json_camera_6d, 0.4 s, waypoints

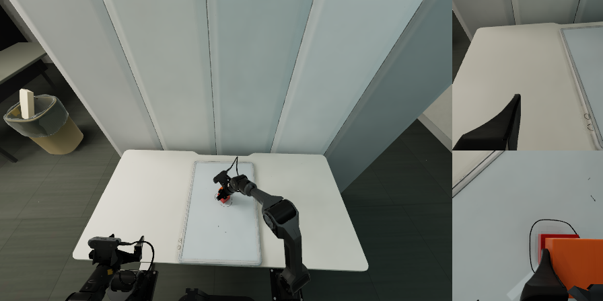R -6 222 996, -29 38 88, 71 -53 46, 50. L -357 319 662, -1 -29 96, 100 8 4, 100. Camera 1000, 0 -65 -76
{"right": {"position": [-0.006, 0.222, 0.996], "rotation": [-0.640, -0.758, 0.123, 0.713, -0.527, 0.462], "gripper": 0.050}, "left": {"position": [-0.357, 0.319, 0.662], "rotation": [0.086, -0.955, -0.285, 0.996, 0.079, 0.036], "gripper": 0.100}}

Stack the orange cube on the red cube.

{"right": {"position": [-0.011, 0.221, 0.997], "rotation": [-0.649, -0.752, 0.111, 0.702, -0.537, 0.467], "gripper": 0.045}, "left": {"position": [-0.357, 0.319, 0.662], "rotation": [0.086, -0.954, -0.286, 0.996, 0.079, 0.036], "gripper": 0.100}}
